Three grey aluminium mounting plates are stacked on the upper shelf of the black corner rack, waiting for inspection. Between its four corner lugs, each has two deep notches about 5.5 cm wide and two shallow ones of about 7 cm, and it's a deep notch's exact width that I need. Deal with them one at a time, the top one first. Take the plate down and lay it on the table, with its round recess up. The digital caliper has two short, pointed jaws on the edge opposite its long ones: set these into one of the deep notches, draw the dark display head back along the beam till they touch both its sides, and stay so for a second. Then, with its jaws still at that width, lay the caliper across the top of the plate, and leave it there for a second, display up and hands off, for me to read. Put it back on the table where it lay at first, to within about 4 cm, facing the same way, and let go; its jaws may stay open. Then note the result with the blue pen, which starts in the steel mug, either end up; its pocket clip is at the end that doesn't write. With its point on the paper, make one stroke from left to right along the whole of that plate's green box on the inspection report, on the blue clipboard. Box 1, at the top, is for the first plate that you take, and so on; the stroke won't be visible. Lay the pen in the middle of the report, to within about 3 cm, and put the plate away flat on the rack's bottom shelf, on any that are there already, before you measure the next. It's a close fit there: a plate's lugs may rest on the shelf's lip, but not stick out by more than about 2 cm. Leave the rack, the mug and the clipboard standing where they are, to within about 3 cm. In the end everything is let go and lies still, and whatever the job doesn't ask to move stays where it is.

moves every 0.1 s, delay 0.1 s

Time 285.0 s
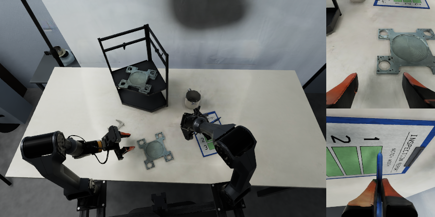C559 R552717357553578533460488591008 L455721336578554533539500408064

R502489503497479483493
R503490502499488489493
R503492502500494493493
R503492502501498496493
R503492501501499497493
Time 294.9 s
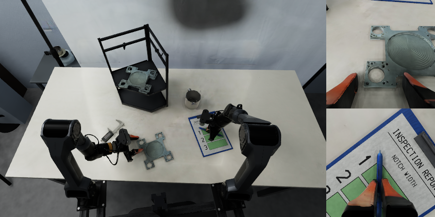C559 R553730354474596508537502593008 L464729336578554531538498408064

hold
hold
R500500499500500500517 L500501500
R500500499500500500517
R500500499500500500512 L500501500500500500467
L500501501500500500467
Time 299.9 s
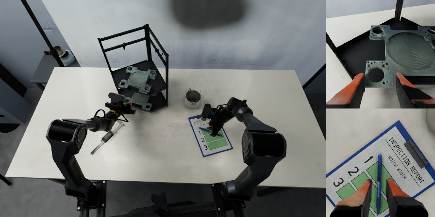C559 R553717355474596509537502593023 L445719393526553580595500469044

L503513507496500502490
L502513505496500502490
L502514505496500502490
L501515503495500503490
L501516500493501503490
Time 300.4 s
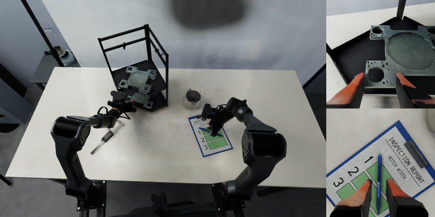C559 R553717355474596509537502593023 L446721397525555580595499470044

L500517499492501503490
L500514498494501503490
L500511498496501502490
L500508498497501502490
L501507498498501502490
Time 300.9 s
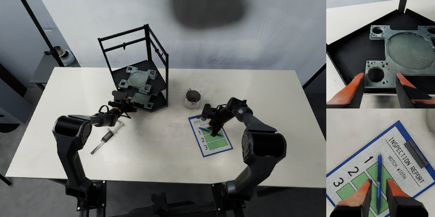C559 R553717355474596509537502593023 L446724397524559577596499471044

L501507498498501502490
L501507499498501502490
L500506499
L500504499
L500503499
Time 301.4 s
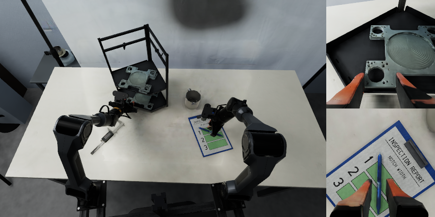C559 R553717355474596509537502593023 L446725397524560576595500470044

L500503499
L499503499
L500502498
L500502498
L499502498
L499502498
L500502499
L499502499
L499502499
L500502499
L500502499
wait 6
L500501499499500500514
L500501499499500500512
L500501499500500500508
L500499500
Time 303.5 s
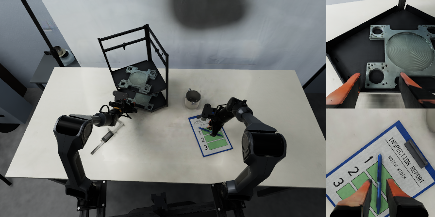C559 R553717355474596509537502593023 L446725397524561576595500470055

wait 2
L499493497
L498487494
L497484483
L496484474
L496482461501501499500
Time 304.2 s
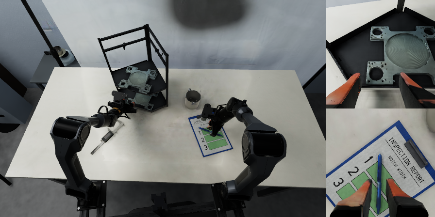C559 R553717355474596509537502593023 L445722394524561576595500470055

L496480452
L500467459501501498500
L504456468500501497500
L507446480497501498540
L507442486494502499540
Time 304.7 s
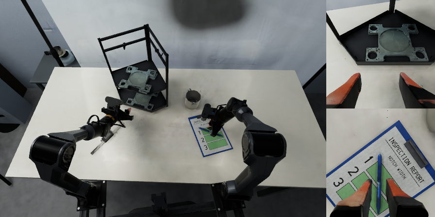C559 R553717355474596509537502593023 L444710378525561575595499469063

L508440490492502501529
L509438492491501502509
L509441496491499504500
L509445500490497506500
L512458512491496507500
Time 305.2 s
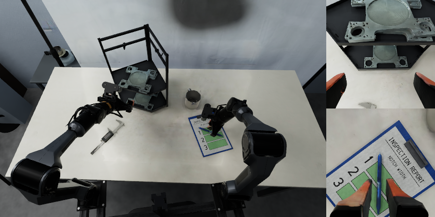C559 R553717355474596509537502593023 L448685376525569568594498467098

L514469523492495507500
L520490541493495508500
L524502553494494508500
L525508559495495508500
L524510558496495507500
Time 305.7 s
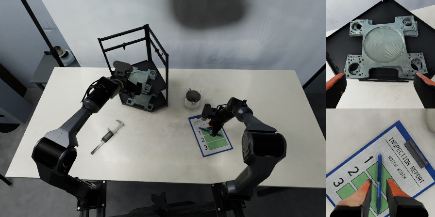C559 R553717355474596509537502593023 L457676391514576563596506472098

L518507545497496505500
L513505533498496504500
L506501517499497503500
L501499506
L499498501
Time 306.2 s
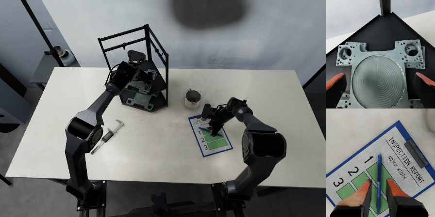C559 R553717355474596509537502593023 L464680407506579560596512475098

L499497500
L500497500
L500497500
L500497500
hold
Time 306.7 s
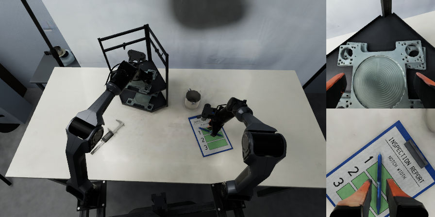C559 R553717355474596509537502593023 L464679407505579561596512476098

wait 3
L501506501
L501511502500499499500
L501515502
L502517502
L502513501
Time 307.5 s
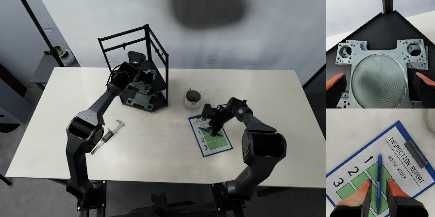C559 R553717355474596509537502593023 L464682407504580560597512478098

L499508502
L497504502
L494502503500501498500
L492501503500500496500
L493501503500500493500
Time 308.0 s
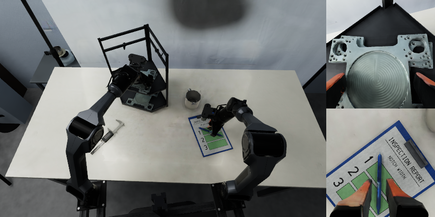C559 R553717355474596509537502593023 L464685407504580560597512478098

L495500502500501491500
L498498501500501491500
L498497501500501492500
L499496501501501495500
L499495501501501497500
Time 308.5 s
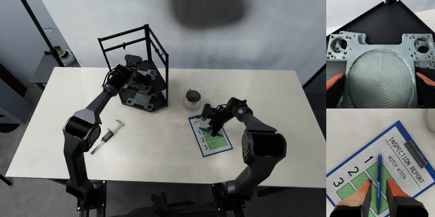C559 R553717355474596509537502593023 L463687408512581557598501478098

L498495501
L498495501
L498494501
L498495501
L499497501
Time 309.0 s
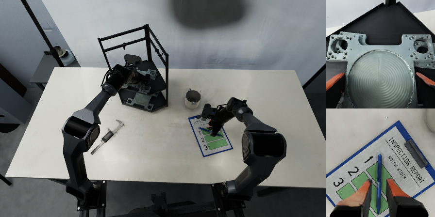C559 R553717355474596509537502593023 L462686408513581558597500477098

hold
hold
hold
hold
L500500500500500500483
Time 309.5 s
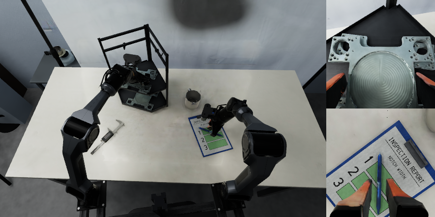C559 R553717355474596509537502593023 L462686408514580558597500477098

L500500500500500500483
L500500500500500500489
L500500500500500500489
L500500500500500500489
L500492500
L500484500
L500477500
L500471502
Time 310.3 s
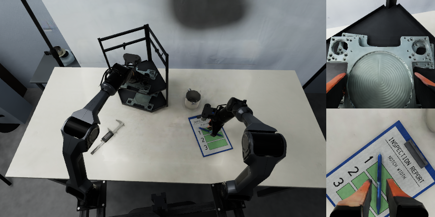C559 R553717355474596509537502593023 L462684407513581557597500477094

L500478502
L500486502
L500493502
L501494502
L501494502
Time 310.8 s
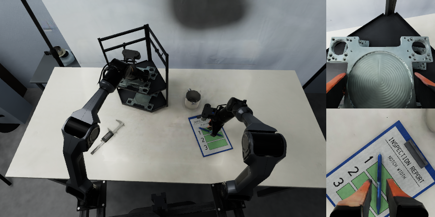C559 R553717355474596509537502593023 L462679408514581557597500477094

L501494502
L501494502
L501496502
L501498501
hold
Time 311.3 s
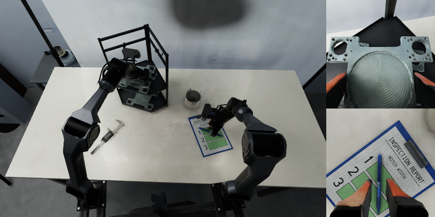C559 R553717355474596509537502593023 L462678408514580558597499477094

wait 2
L500500488
L499499477
L497497461502501501490
L499491451506502502490
L501488443511507504490
